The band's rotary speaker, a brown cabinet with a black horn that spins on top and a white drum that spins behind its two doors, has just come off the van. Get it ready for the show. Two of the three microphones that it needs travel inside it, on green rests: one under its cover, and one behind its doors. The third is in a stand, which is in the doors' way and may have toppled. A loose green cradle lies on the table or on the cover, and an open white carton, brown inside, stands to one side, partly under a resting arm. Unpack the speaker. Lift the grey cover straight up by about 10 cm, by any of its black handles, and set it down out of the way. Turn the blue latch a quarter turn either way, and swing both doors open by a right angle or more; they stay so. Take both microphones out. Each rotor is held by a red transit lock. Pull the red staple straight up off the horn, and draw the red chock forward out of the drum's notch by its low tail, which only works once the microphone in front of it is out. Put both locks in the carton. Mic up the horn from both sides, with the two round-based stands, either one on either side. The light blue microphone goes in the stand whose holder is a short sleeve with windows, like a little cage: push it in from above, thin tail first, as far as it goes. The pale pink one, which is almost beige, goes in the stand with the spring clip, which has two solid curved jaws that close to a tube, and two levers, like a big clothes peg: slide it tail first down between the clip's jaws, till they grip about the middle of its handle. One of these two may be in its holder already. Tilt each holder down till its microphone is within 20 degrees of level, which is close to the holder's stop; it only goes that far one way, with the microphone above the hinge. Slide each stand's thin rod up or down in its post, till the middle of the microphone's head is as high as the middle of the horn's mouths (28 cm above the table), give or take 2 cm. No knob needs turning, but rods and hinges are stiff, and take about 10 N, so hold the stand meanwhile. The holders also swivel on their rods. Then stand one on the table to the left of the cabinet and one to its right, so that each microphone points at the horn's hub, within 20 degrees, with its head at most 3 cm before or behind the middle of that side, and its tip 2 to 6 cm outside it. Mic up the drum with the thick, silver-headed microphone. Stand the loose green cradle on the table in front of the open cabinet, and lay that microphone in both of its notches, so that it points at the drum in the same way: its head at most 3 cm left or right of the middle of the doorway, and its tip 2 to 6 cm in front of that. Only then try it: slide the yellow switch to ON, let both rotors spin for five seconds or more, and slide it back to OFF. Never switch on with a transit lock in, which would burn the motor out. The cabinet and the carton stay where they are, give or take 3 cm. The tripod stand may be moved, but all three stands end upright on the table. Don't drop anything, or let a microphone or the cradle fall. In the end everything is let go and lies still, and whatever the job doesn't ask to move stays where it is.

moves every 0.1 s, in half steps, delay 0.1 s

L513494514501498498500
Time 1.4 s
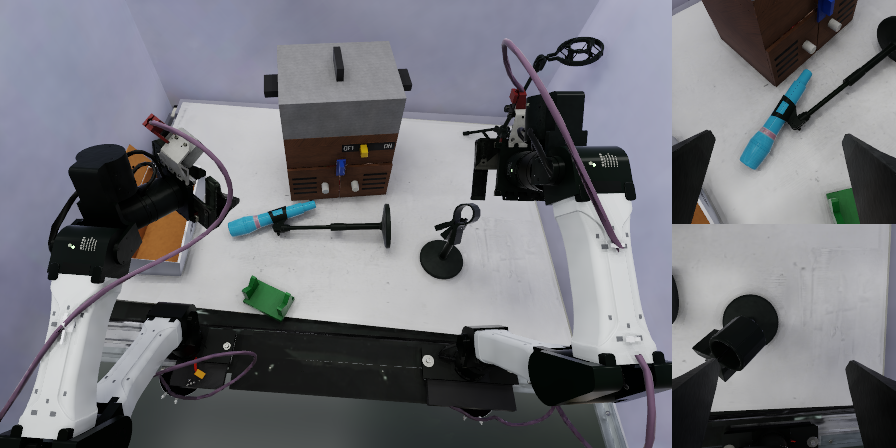C557 R581637357513575565599490491087 L450635356558529576578507438086

L524486530503494499500
L542474551505490496490
L549462571508484493490
L541450578512478491492
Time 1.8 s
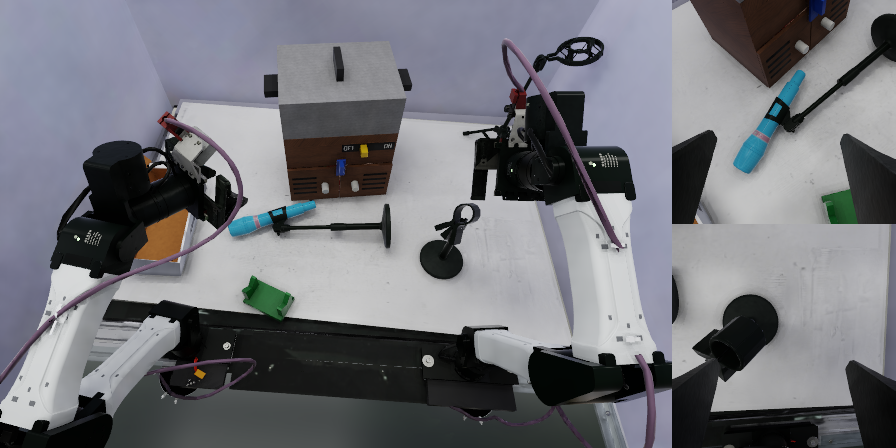C557 R581637357513575565599490491087 L456637358559532574577506436081

L538432583518476489491
L538414583523474488492
L546400586527476485494
L534412563525482484500
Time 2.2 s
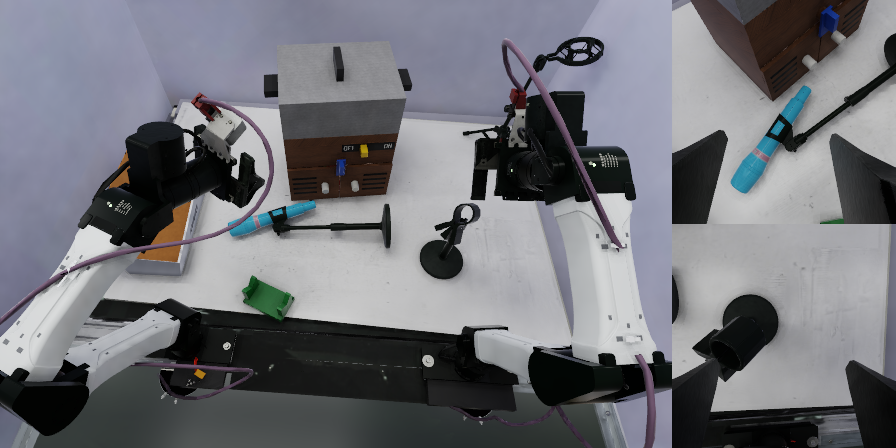C557 R581637357513575565599490491087 L463636369554534577581506441069

L532416562525482484492
L535418564522480485492
L552406571525482484494
L541410558523486483500
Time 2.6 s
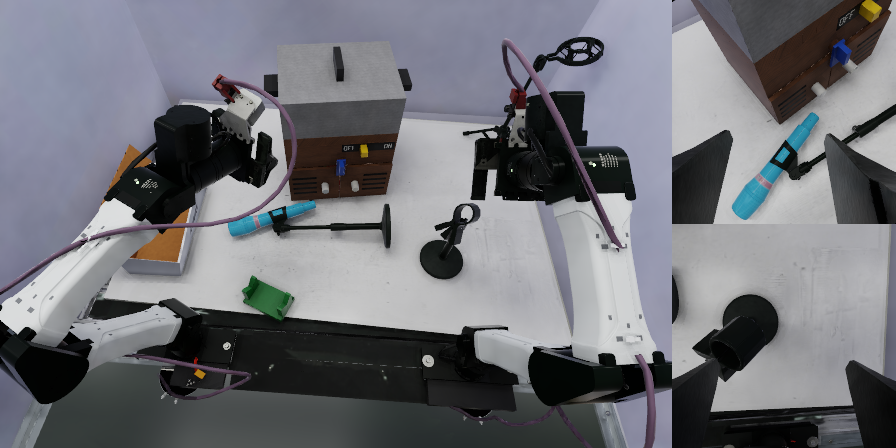C557 R581637357513575565599490491087 L469633378548531582584508447062

L538418558521484482492
L538418558520482484492
L556408568524482482495
L545418555521486482500
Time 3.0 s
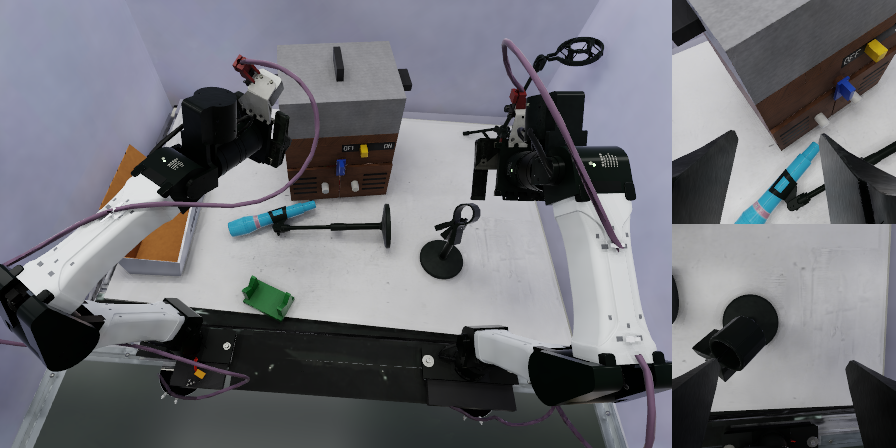C557 R581637357513575565599490491087 L476629387544528586588509452054

L543430554519482483494
L544428557521476482494
L560420568522474481500
L547432552521478482500
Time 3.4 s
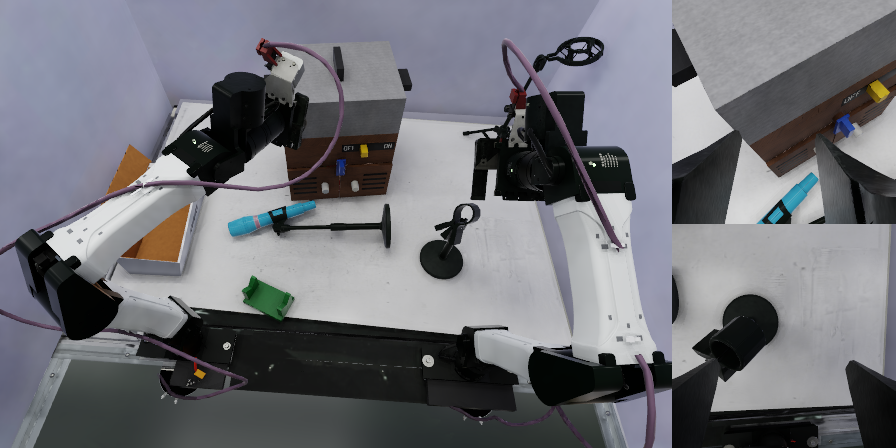C557 R581637357513575565599490491087 L483626395538524589591510459049

L541440553520474481500
L541440553522468481500
L553434560524466477500
L559444558524464477500
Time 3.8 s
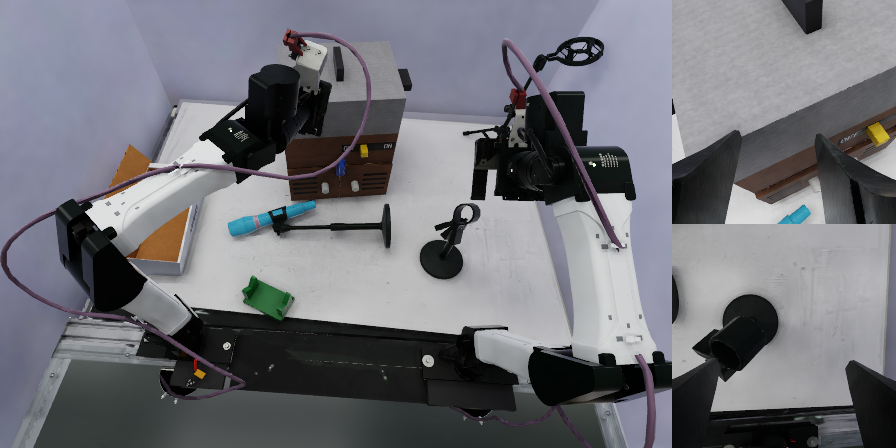C557 R581637357513575565599490491087 L491625404528520594595510470049

L548454550523464479500
L535450543521466480500
L527448534521470480500
L511452529518474480500
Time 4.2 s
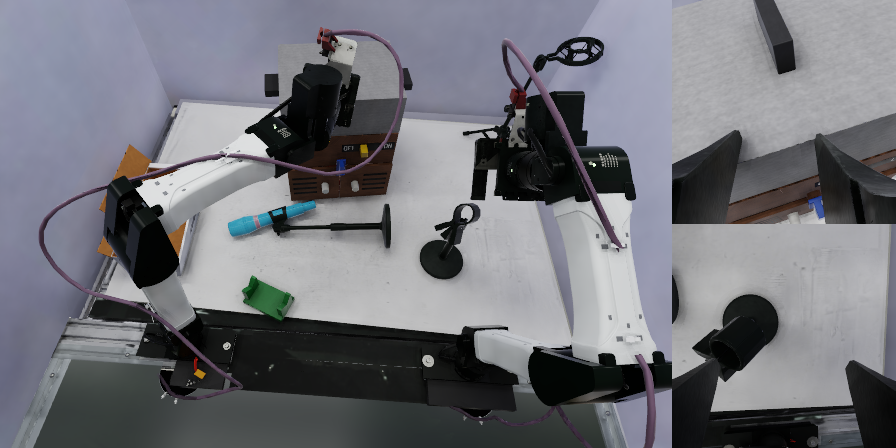C557 R581637357513575565599490491087 L501624410517513598598510482049

L505462524514478483500
L506462517513482485500
L514462515513484485500
L518466513513486485500
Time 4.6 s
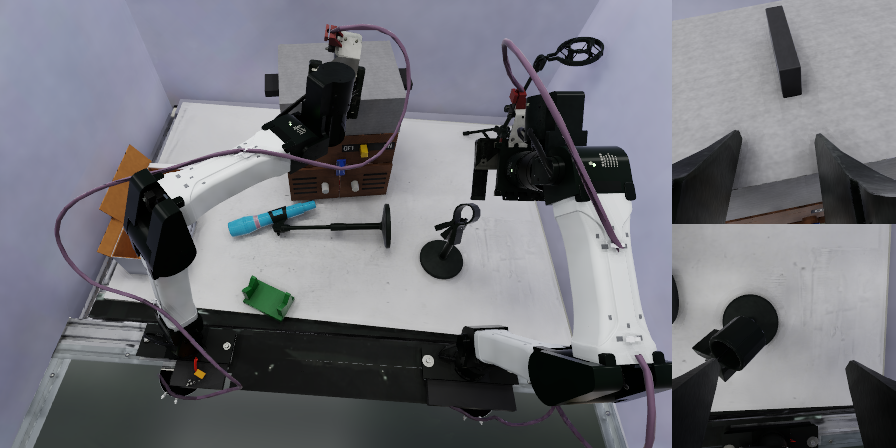C557 R581637357513575565599490491087 L502624414506509599599508493049

L520466509512488486500
L519466511512488486500
L519466511511488485500
L515466506510492487500
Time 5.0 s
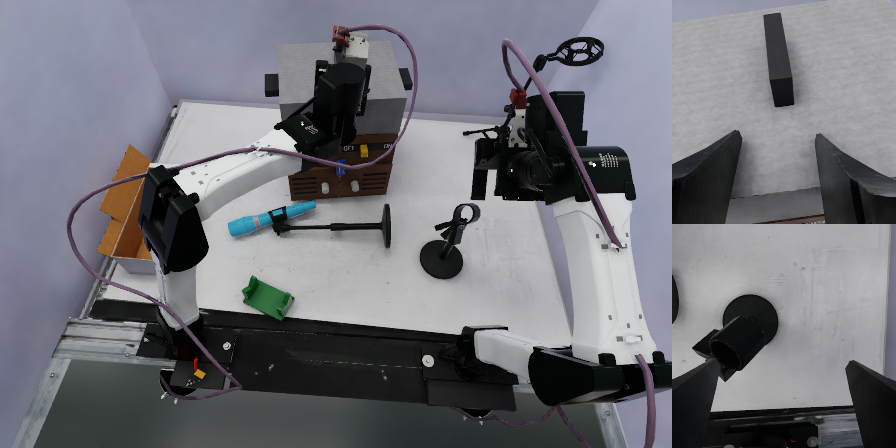C557 R581637357513575565599490491087 L504624417501507600600507499049

L511466501510494487500
L506466497509498489500
L506466497509498489500
L508466498509500489500
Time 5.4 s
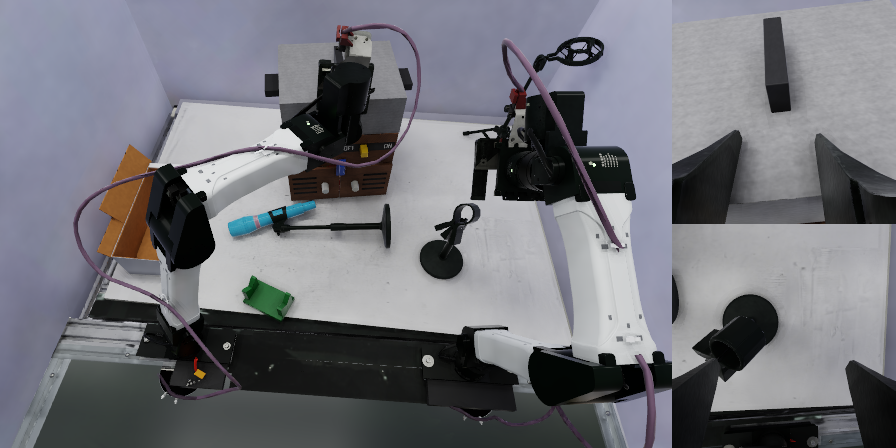C557 R581637357513575565599490491087 L504624417498506600600506501049

L509468496509500489500
L509468496509500489500
L509468496509500489500
L509470496508500491500
L507470495508500491500
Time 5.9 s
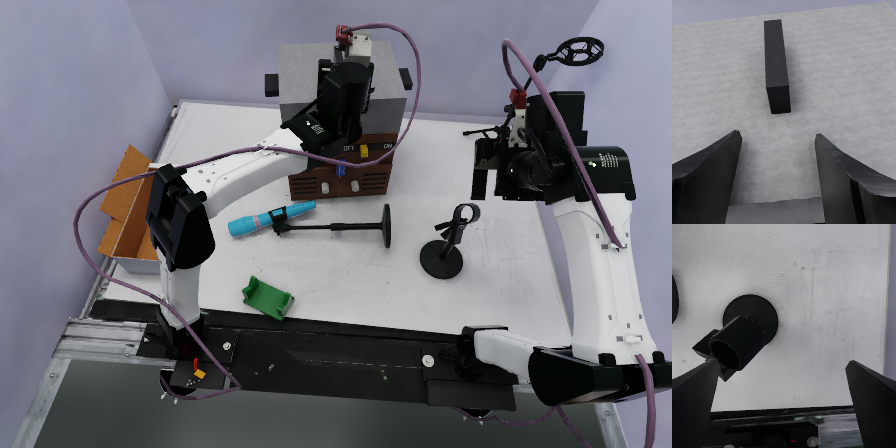C557 R581637357513575565599490491087 L504624417498506600600506502049

L507470495508500491500
L506470497508500491500
L506470497508500491500
L509470496508500491500
L507472495508500491500
L507472495508500491500
L507472495508500491500
L507472495505500491500
L507474495505500491500
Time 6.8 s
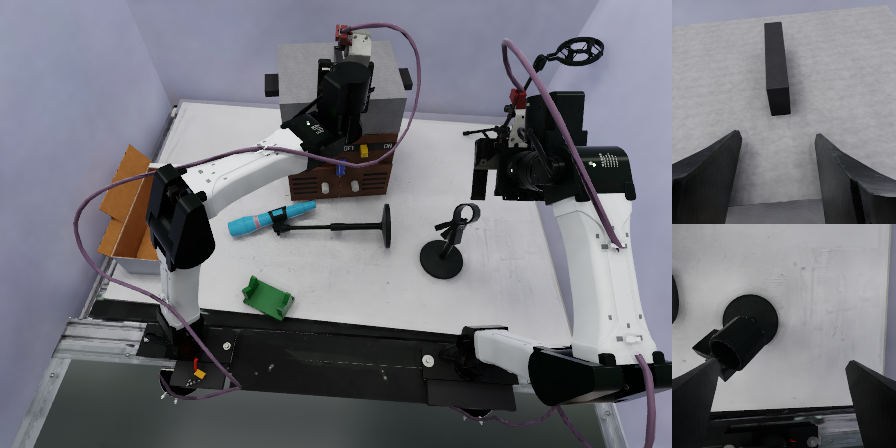C557 R581637357513575565599490491087 L504623417498505600600505502049

L506474497505500491500
L505476498505500491500
L505476498504500493500
L505476498504500493500
L505476498504500493500
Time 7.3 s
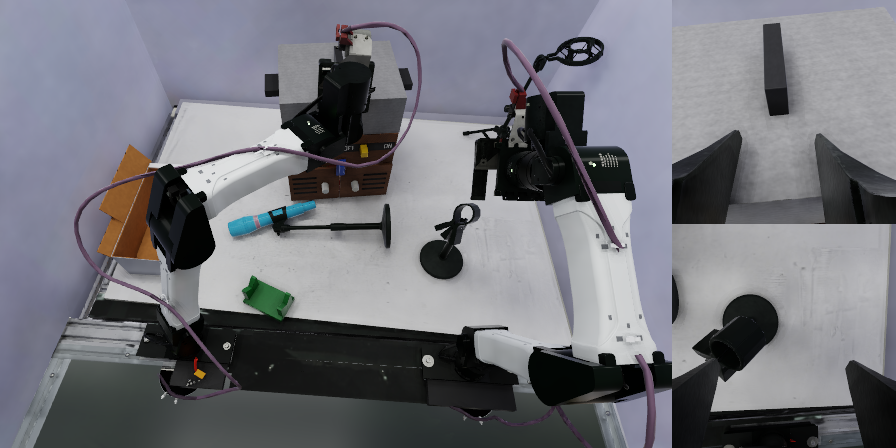C557 R581637357513575565599490491087 L505623417498505600600505502049

L505480498504500493500
L505482498504500493500
L504486497503500495500
L504488497
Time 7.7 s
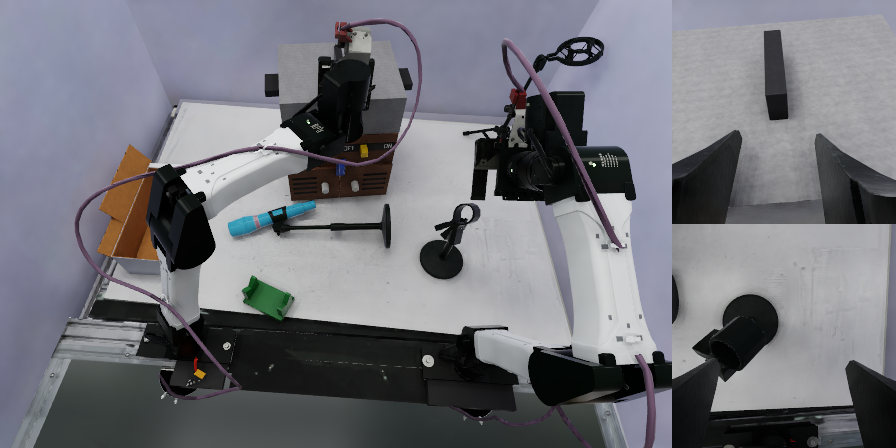C557 R581637357513575565599490491087 L505622417498504600600503502049

L503488499
L503492515503498495500
L498494531505494496500
L498498549506492494500
L493504558505490496500
L485502558503490495500
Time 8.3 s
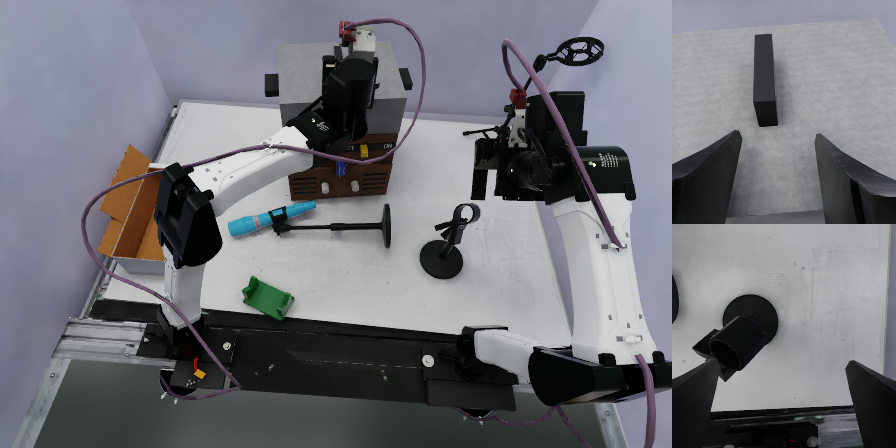C557 R581637357513575565599490491087 L507623420497503600600503503049

L479496553505490496500
L483490543506490494500
L486492538505492496500
L489492528505494496500
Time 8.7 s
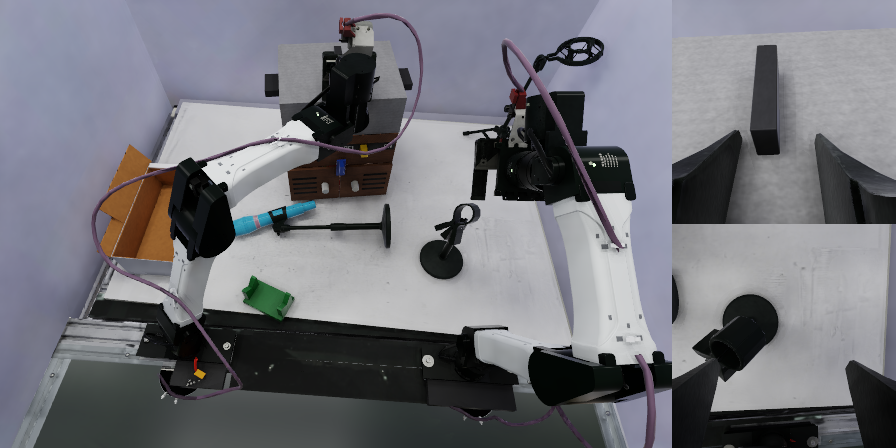C557 R581637357513575565599490491087 L506624426493503600600502507049

L486492520502496497500
L485490514
L486488513
L487492511502496497460
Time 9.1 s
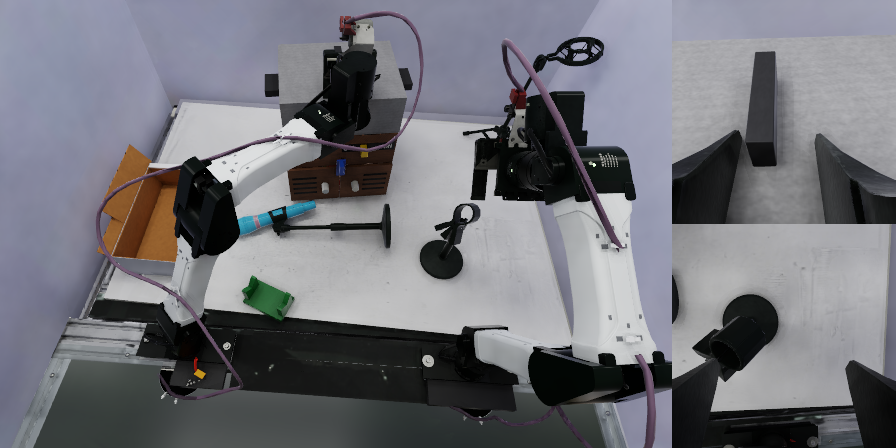C557 R581637357513575565599490491087 L506624429492502600600501508049

L489494512501496498460
L489496512501496498464
L501496510501504498485
L501496510500504500485
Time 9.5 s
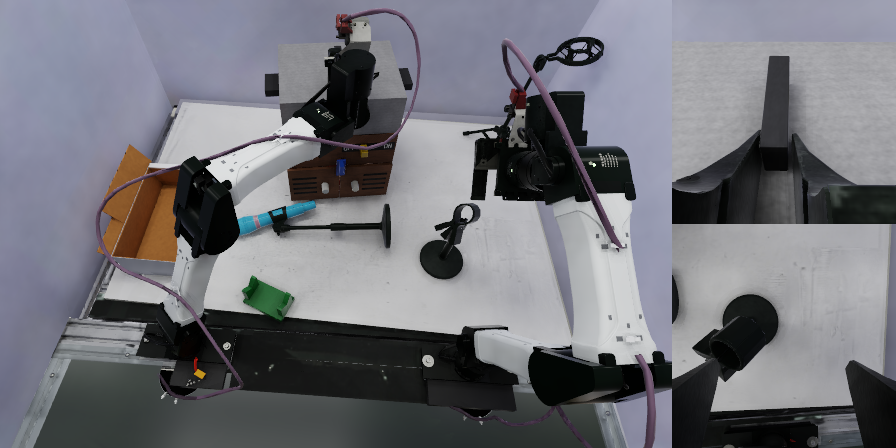C557 R581637357513575565599490491087 L504624429489502599599500511016

L501496510500504500485
L501496510
L501496510
L501496510
L501498510
L501480507
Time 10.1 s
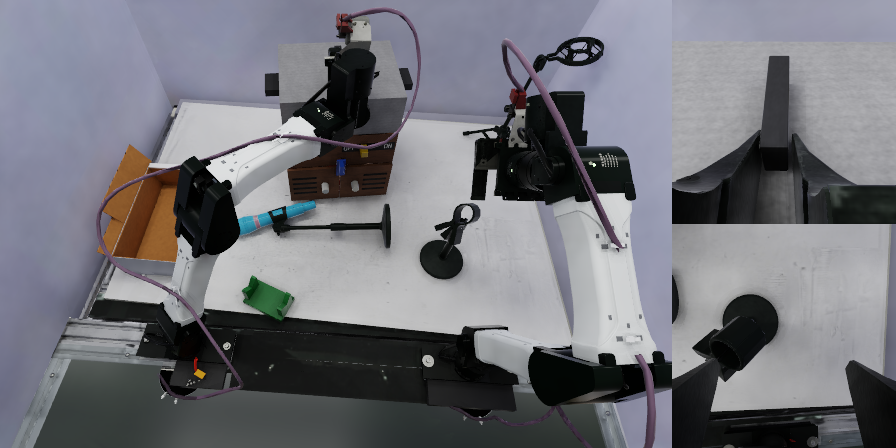C557 R581637357513575565599490491087 L504624429489502599599500511016

L499462506504504497490
L498442503506504497490
L495428502508504493490
L492414498511504492490
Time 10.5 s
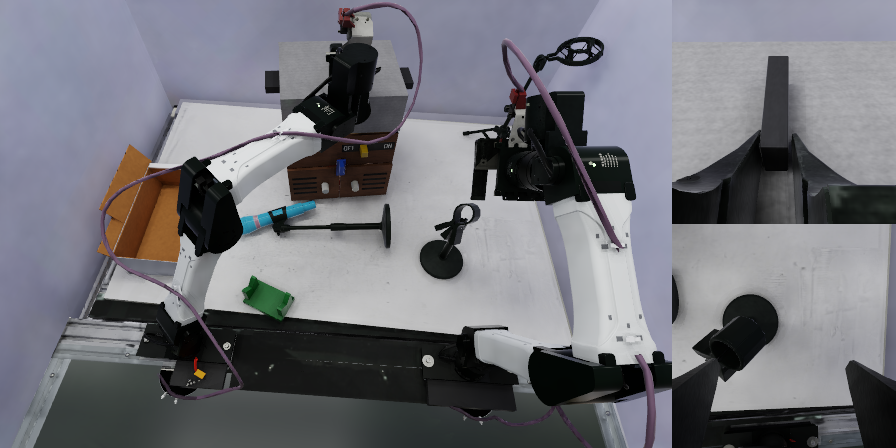C557 R581637357513575565599490491087 L505622430490504599599502510016

L490404494512504491490
L488402489513504493490
L487406490514502496490
L487412490514506499490
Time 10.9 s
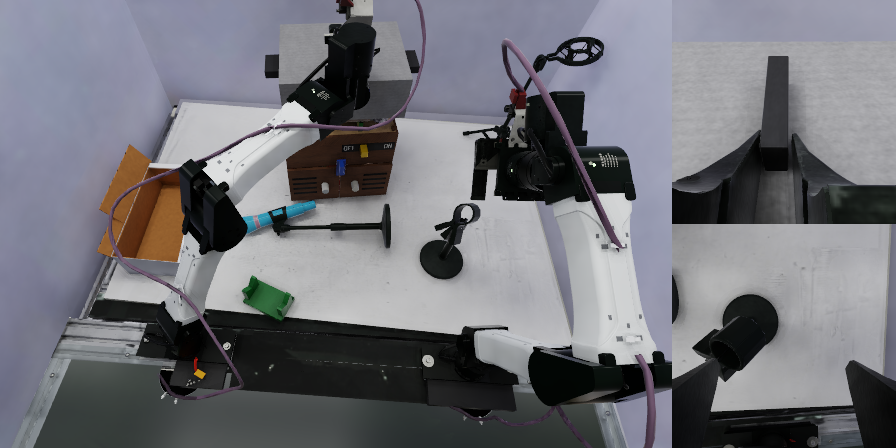C557 R581637357513575565599490491087 L505611429493500600600498507016

L488416489518508501490
L489416487520512502490
L488406484522512501490
L487388479527514497490
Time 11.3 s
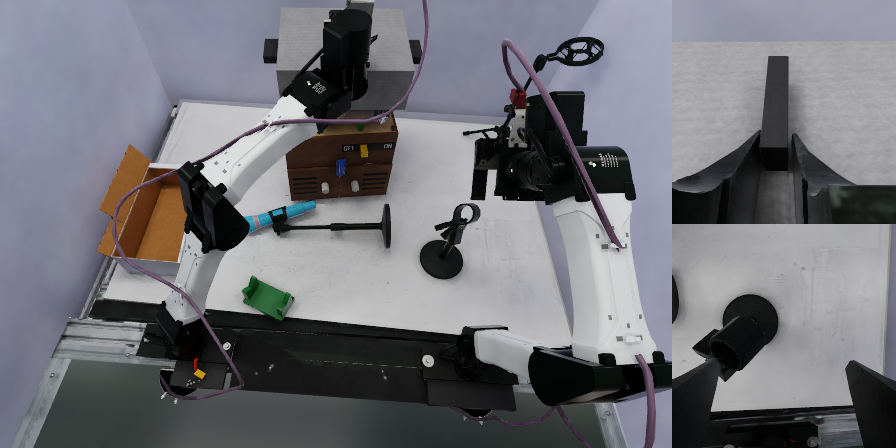C557 R581637357513575565599490491087 L506605430498497600600501502016

L482372474531514490490
L478378474530510487490
L474388474527506485490
L471396474524502486490
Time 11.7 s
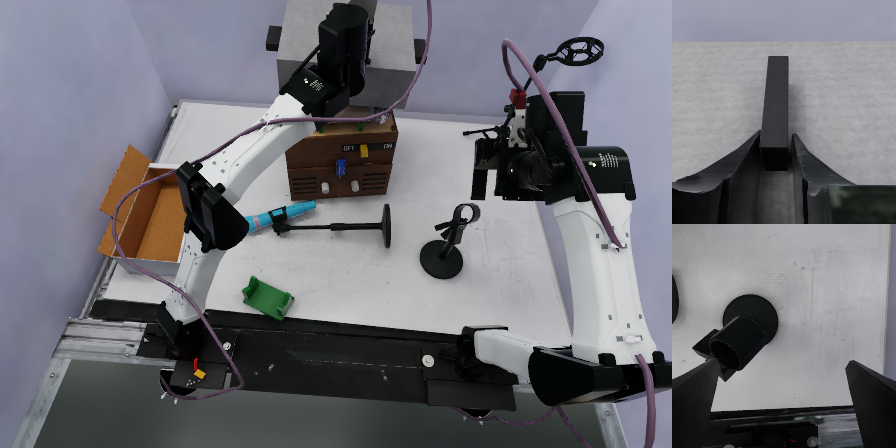C557 R581637357513575565599490491087 L508602430505494600600505495016

L469400473522500485490
L467400472523498483490
L467406472520498484490
L469410473520498484490
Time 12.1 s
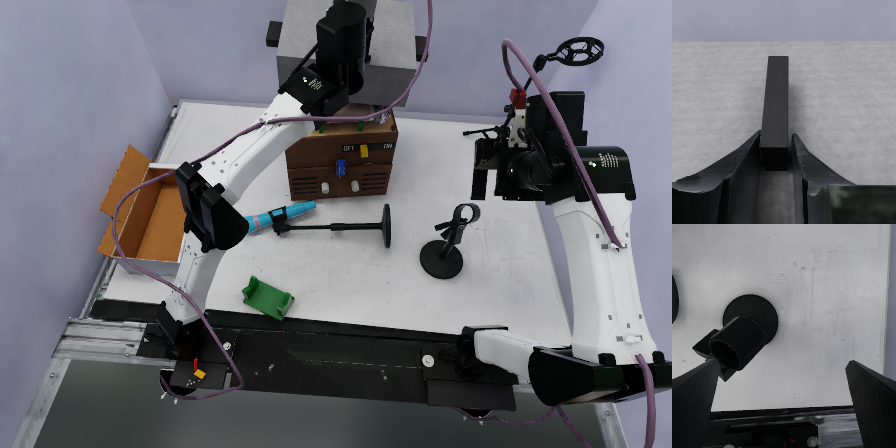C557 R581637357513575565599490491087 L508601430506493600600505494016

L469410473520498484490
L469410473520498484490
L469410473520498484490
L469410473520498484490
L469414473518498485490
L472424477517498487490
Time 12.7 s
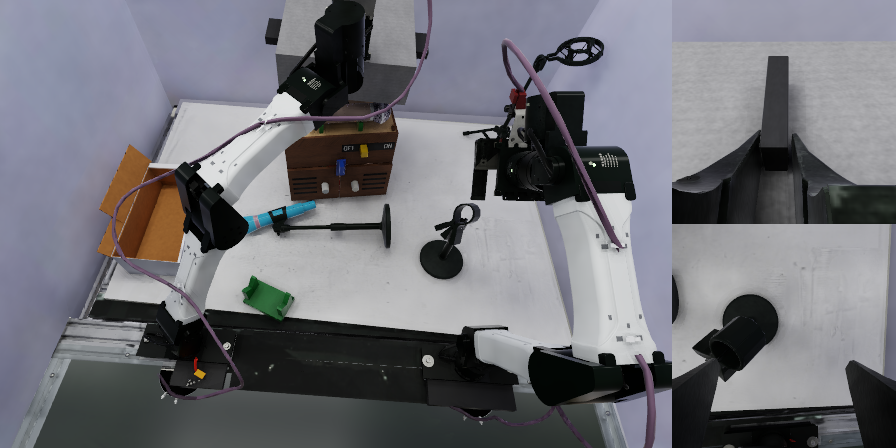C557 R581637357513575565599490491087 L507598429506491599600504495016

L479446484513498489490
L490472494507498492490
L497496501
L500506504
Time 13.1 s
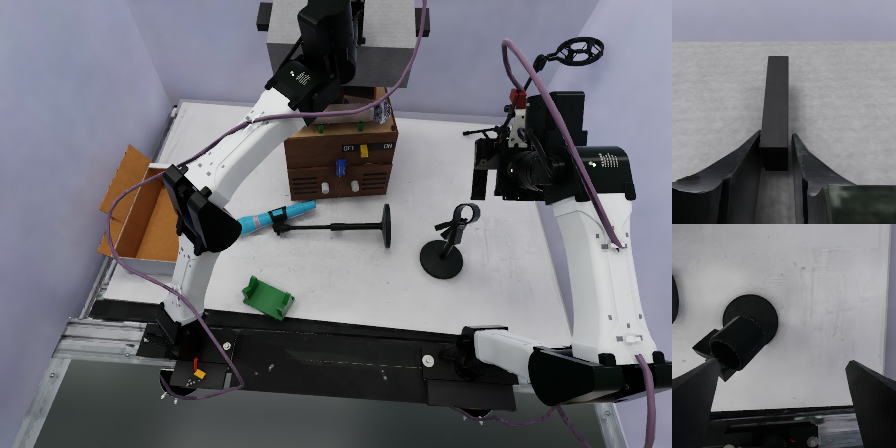C557 R581637357513575565599490491087 L504588426505483598600498495016

L502510505
L502510505
L502510505
L502510505
L502510505
L502510505
L502510505
L502510505
L502512505
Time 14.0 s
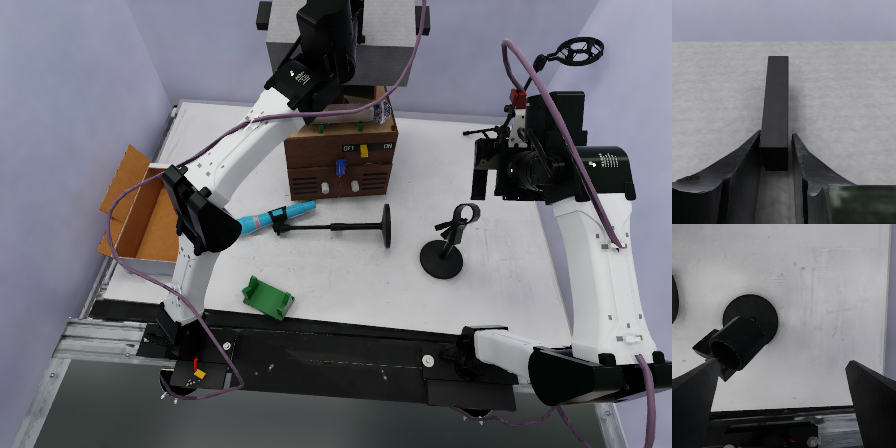C557 R581637357513575565599490491087 L504588426505483598600498495016

L503512506
L503514506
L503514506
L505518507
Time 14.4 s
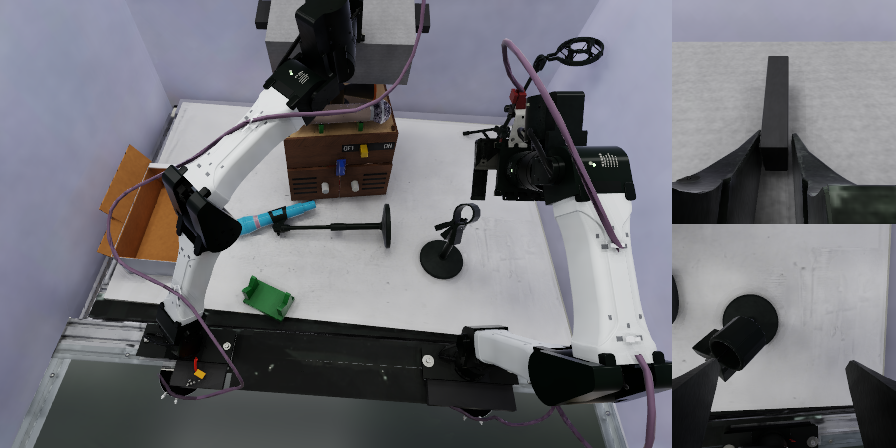C557 R581637357513575565599490491087 L504587426504482598600497495016

L488530516493500505490
L472542525491500508490
L444542530488502509490
L424530528490504506490
L419504517495508502490
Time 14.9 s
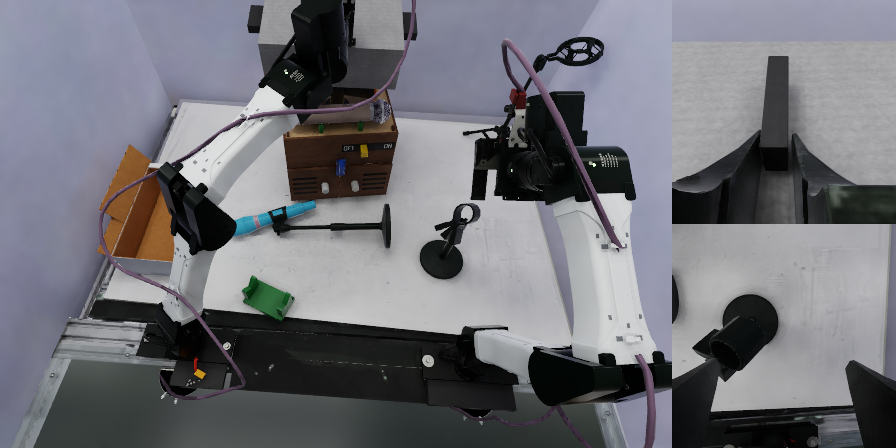C557 R581637357513575565599490491087 L498593430502487599600502498016

L419484505497510496490
L426482502497512496490
L428492505497514498490
L455510507493512501490
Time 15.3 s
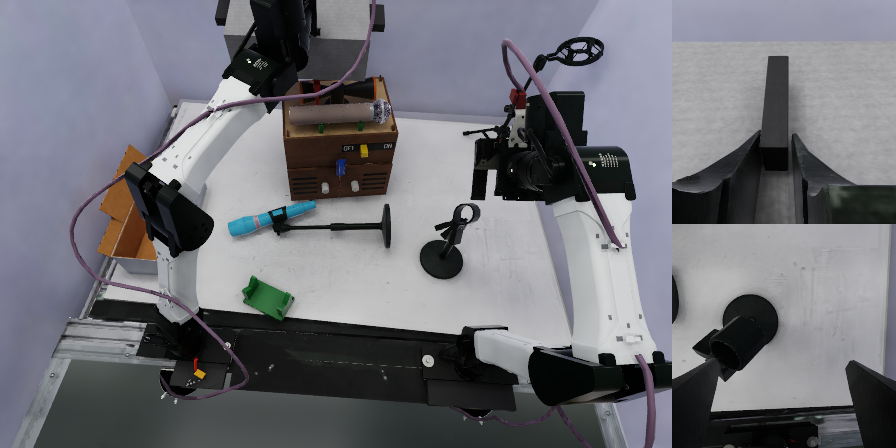C557 R581637357513575565599490491087 L482589433501487599600501499016

L456524512490512501490
L455528514489514503490
L445528517489514503490
L450520511490512501490
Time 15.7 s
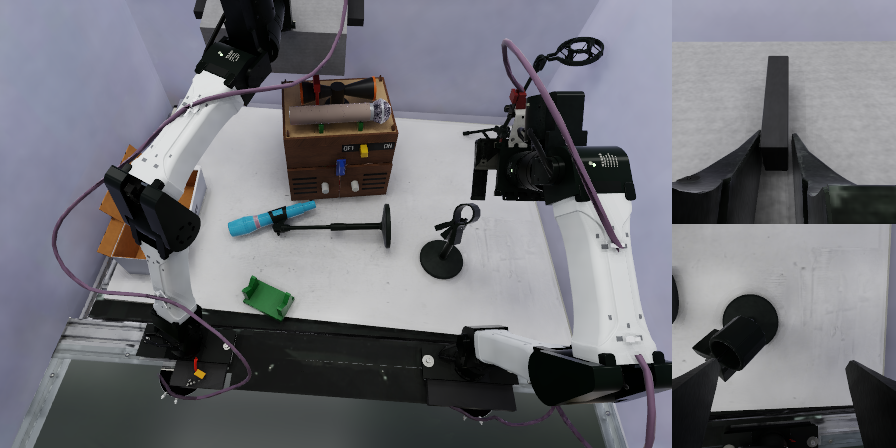C557 R581637357513575565599490491087 L471589436503489599600501497016

L445510508494510499490
L449508506494512499490
L441508508494514499490
L450510506494510499490
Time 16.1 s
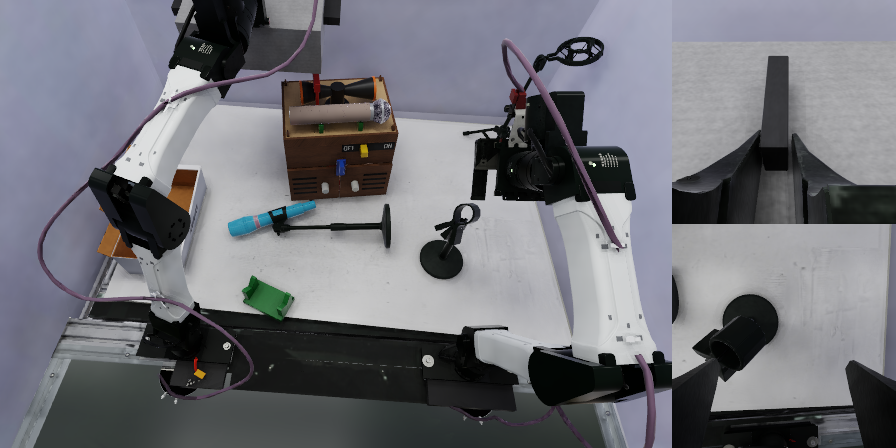C557 R581637357513575565599490491087 L460589438504491599600502496016

L447512509491510500490
L449512508491512500490
L440508510492514498490
L450498506495510497490
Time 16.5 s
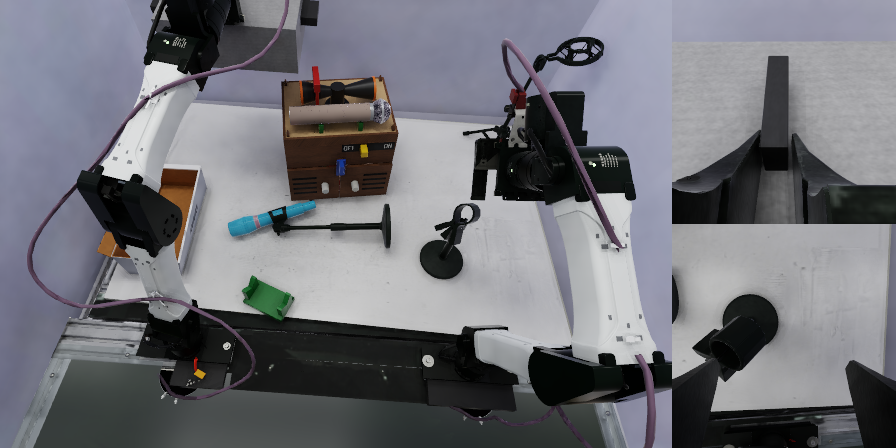C557 R581637357513575565599490491087 L448591441505495600600502495016

L448500510497510496490
L456510517497512496490
L449528526497512498490
L458530525495510497490
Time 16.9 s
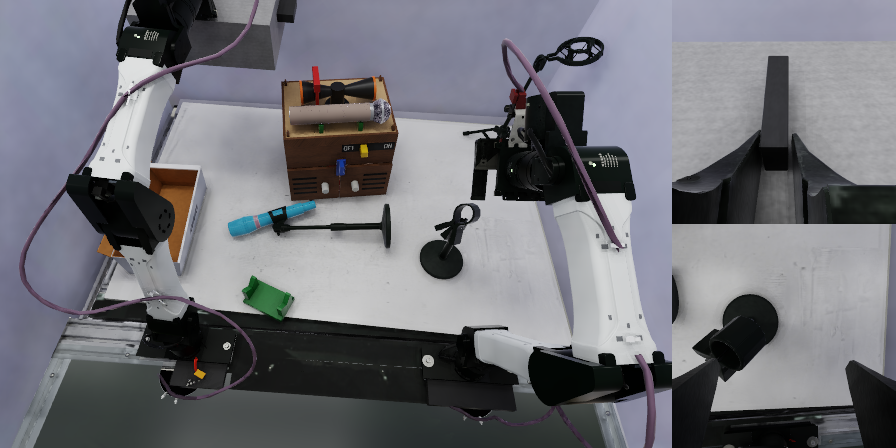C557 R581637357513575565599490491087 L436589442506495600600502494016

L462552531495508497490
L471574539495510497490
L471594548492510498490
L476578539495508497490
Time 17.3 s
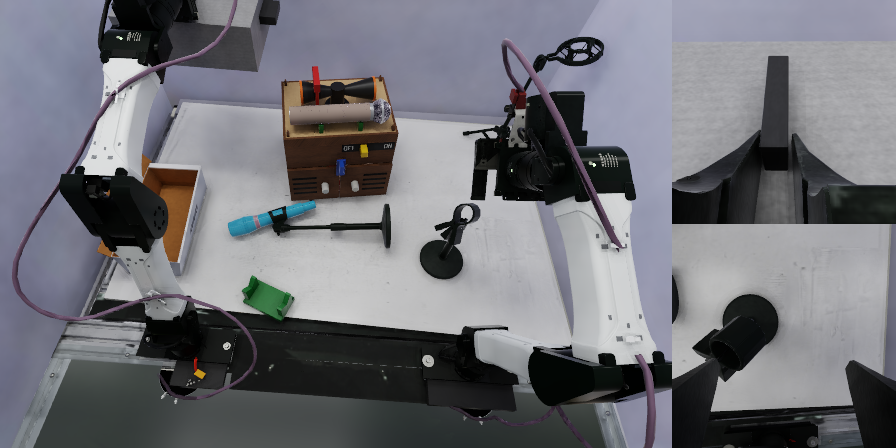C557 R581637357513575565599490491087 L428594444507497600600502493016

L480566535499506497490
L490568538504506497490
L493590542504506497490
L492580535502506497490
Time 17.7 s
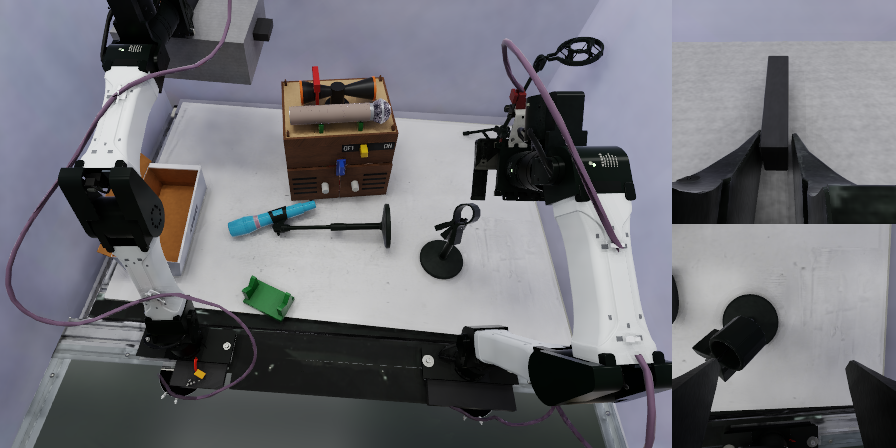C557 R581637357513575565599490491087 L423605448508501600600502492016

L490576534504504497490
L490570534506504497490
L492582539508504498490
L495580534
